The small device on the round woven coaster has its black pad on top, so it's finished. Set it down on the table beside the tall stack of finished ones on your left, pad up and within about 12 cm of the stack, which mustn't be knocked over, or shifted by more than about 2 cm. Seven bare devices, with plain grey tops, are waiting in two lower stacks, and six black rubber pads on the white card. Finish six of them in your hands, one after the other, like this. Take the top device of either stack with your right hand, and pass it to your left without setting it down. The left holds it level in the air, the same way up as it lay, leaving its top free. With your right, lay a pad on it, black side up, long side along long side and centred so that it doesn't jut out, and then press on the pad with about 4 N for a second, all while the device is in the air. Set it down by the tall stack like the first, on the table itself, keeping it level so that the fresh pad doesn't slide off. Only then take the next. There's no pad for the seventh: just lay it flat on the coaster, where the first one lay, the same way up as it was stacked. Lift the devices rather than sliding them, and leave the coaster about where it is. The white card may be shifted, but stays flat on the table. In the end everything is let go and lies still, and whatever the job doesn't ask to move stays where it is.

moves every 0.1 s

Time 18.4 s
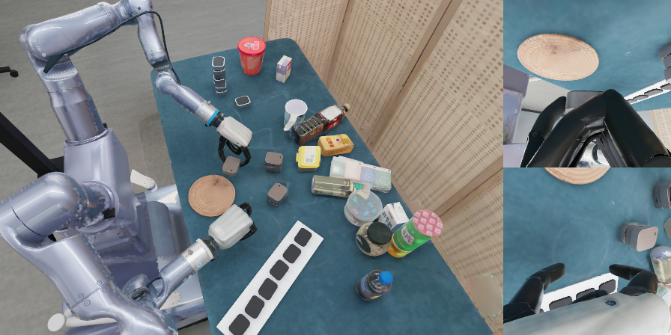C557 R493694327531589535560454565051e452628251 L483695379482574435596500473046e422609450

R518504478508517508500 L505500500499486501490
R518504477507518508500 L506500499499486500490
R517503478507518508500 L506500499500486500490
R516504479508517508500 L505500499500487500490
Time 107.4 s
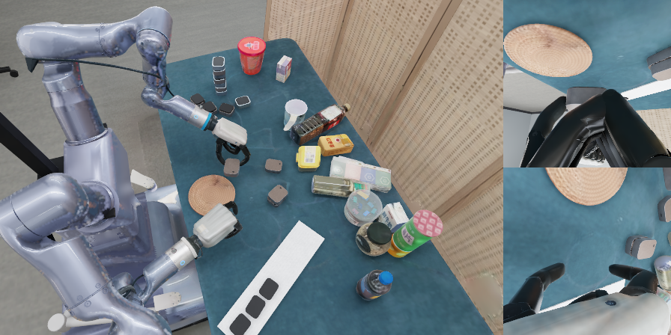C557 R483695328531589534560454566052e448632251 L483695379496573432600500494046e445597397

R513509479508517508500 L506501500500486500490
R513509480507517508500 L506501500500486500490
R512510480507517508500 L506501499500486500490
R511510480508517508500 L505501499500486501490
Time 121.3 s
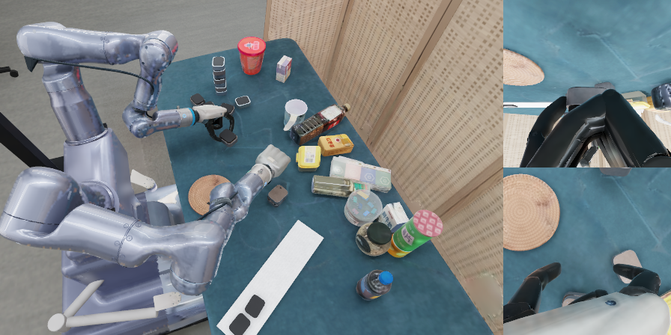C557 R506694375468591526558497581061e477610280 L475699412553573456564500577046e445606397

R504502509497497494500 L480503532e500512525
R505503508497497493500 L479504531e499513527
R504504508498497493500 L480503531
R504503508498497494500 L481503531
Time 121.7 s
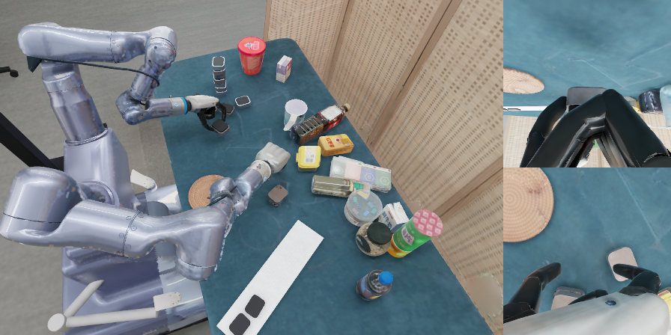C557 R507696377476595520554496584061e478610285 L467700424553573456564500576046e444611406

R503503509497497494500 L480503531500501501490
R504503509497497493500 L480504531
R504504509498497493500 L480503531
R504504508498497494500 L480503531
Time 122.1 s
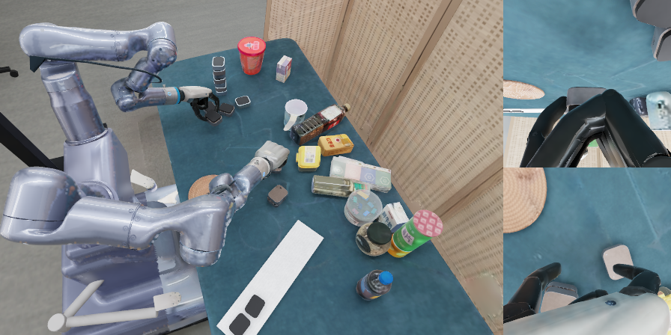C557 R509699380484598514549496587061e479610290 L460701436552573455565500576046e442615414

R503503508498497494500 L479503531e490511529
R503503509497497493500 L479503531e488510531
R504504509497497493500 L480502532501500500490
R504503509498497494500 L481503531
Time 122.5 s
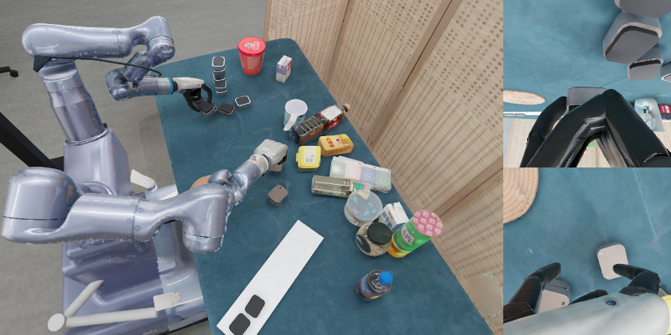C557 R510701382491599509545496589061e479611295 L453702447552573455566500576046e438619424

R504503508498497494500 L480503531501501501490
R503503508497497493500 L480503531
R503504509497497493500 L480502532
R503504509498497494500 L481503532e482502527
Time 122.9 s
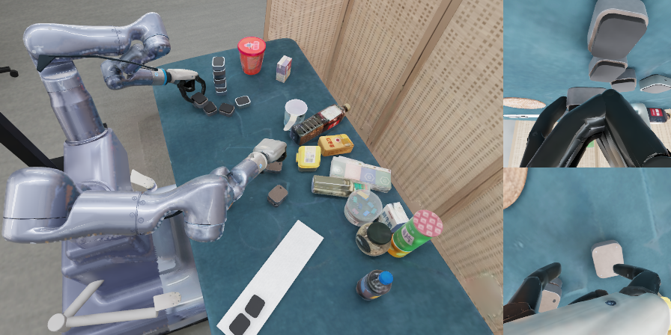C557 R511704384501600504540496591061e478612301 L445703461551573455567500575046e432622434

R503504508498497494500 L481503532e481501527
R503504508497497494500 L482503532
R503503509497497494500 L483504533500500501490
R503503509498497493500 L486504535
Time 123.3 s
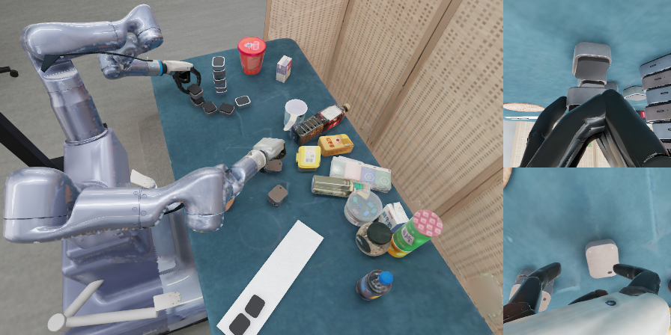C557 R513706387510599499536498593061e478614305 L440704473551573454567500574046e425622442

R503504509498497493500 L487503535
R503504508498497494500 L489505535
R503503508498497495500 L490508533e481500516
R502501506499498496500 L492507521e486500511
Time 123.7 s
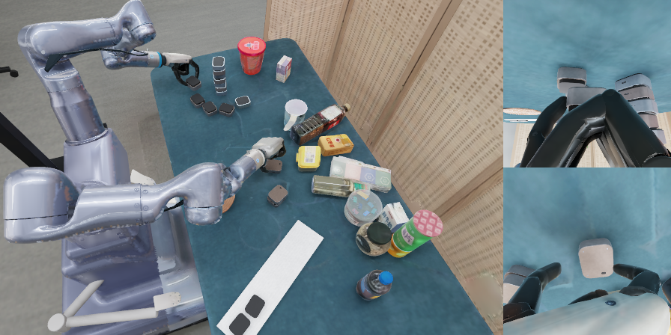C557 R514709389518598496532498595061e477616309 L437705486550573454567500574046e419622448

R501500506499499497500 L494512513
R502500505499499497500 L497517509
R502500505499499497500 L496517508
R501500504 L496510506
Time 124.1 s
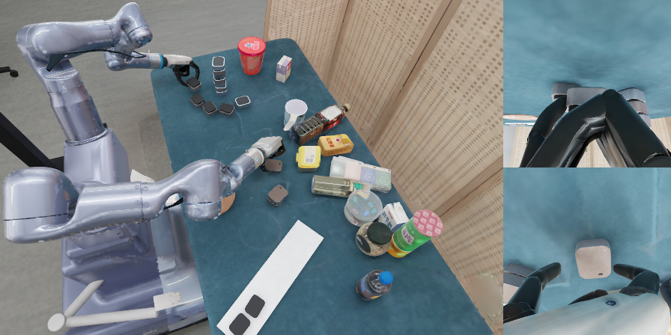C557 R514710390522597493530500595061e476617311 L436711489550573454567500574046e416625449

R500499504500499498500 L497509503
R501499504 L498510501
R501499504 L497510500
R501498504500499498500 L497509502
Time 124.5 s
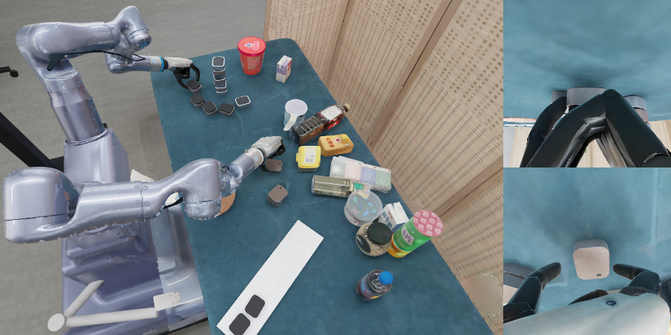C557 R515710390524597493529500596061e475618312 L436714490550573454567500574046e414628449

R501498504 L498507502
R501499504 L498507501
R501499504500499498500 L497508501
R500500504 L497508501
